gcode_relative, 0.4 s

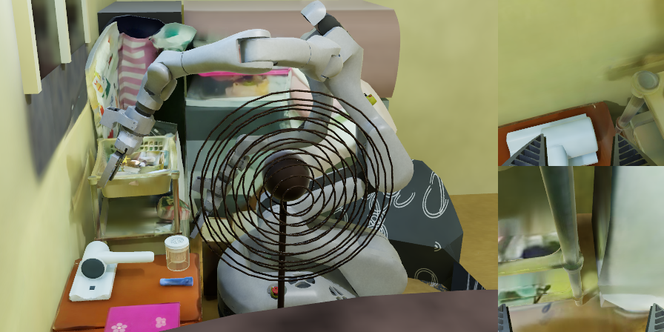R 437 -218 -297, 51 2 -86, 0 -100 -2, 119. L 660 263 105, 50 -4 -87, -17 -98 -6, 57. Base. Camera 312 1911 742, -4 -94 -34, -100 4 0

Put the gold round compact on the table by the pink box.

T2 G91 G1 X0.5 Y-89.4 Z75.4 A-2.0 B1.2 C-6.7 S58.1
M100 (base) 0.0 0.0 -0.1
